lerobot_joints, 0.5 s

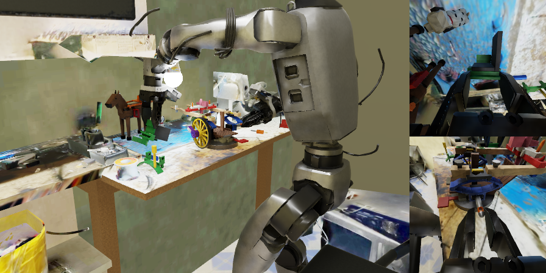R joints -11 -50 42 -6 30 -13 28, 203 -51 47, 35 86 -37, 93 -37 0, 13. L joints -91 43 -96 40 -10 19 -68, 355 177 68, 1 12 -99, -99 11 0, 40. Camera -363 749 302, 64 -71 -29, -74 -67 0
{"right_j1.pos": -10.8, "right_j2.pos": -50.4, "right_j3.pos": 41.6, "right_j4.pos": -5.7, "right_j5.pos": 29.6, "right_j6.pos": -12.5, "right_j7.pos": 27.7, "right_grip.pos": 15, "left_j1.pos": -91.5, "left_j2.pos": 42.8, "left_j3.pos": -95.5, "left_j4.pos": 40.3, "left_j5.pos": -10.2, "left_j6.pos": 19.4, "left_j7.pos": -68.3, "left_grip.pos": 49}

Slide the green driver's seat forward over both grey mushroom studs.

{"right_j1.pos": -10.8, "right_j2.pos": -50.4, "right_j3.pos": 41.6, "right_j4.pos": -5.7, "right_j5.pos": 29.6, "right_j6.pos": -12.5, "right_j7.pos": 27.7, "right_grip.pos": 15, "left_j1.pos": -93.7, "left_j2.pos": 50.4, "left_j3.pos": -96.9, "left_j4.pos": 32.9, "left_j5.pos": -6.1, "left_j6.pos": 3.8, "left_j7.pos": -67.7, "left_grip.pos": 0}
